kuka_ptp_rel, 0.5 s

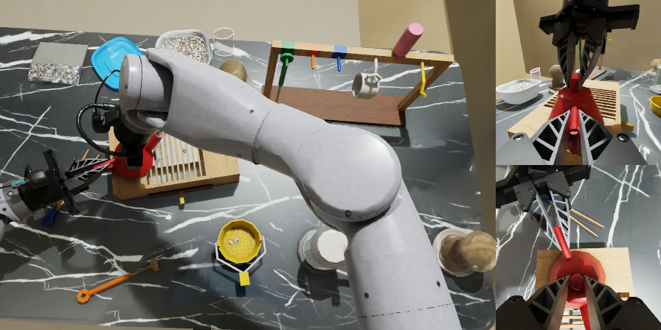R joints -5 -100 -17 -51 53 35 47, 415 230 144, -7 42 -91, 99 16 0, 15. L joints -85 32 109 -71 -56 -28 -62, 387 275 116, 52 -84 -14, -85 -53 0, 9. Camera 164 3 854, 30 -3 -95, 3 -100 4

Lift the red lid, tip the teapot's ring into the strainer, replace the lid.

R: PTP_REL {A1 5.59, A2 4.07, A3 2.36, A4 -6.37, A5 1.34, A6 3.59, A7 1.90}
R: GRIP(2.0)
L: GRIP(0.0)
